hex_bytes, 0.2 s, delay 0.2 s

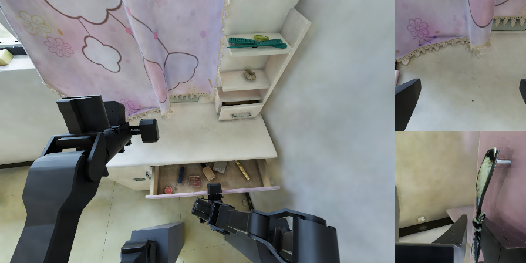R 79 739 73, -3 91 41, -8 -41 91, 8. L -204 356 244, -7 63 77, 100 1 9, 86. Camera 640, 0 85 53, 100 0 0

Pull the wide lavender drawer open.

7F884D815800800800F36800800800800800800000
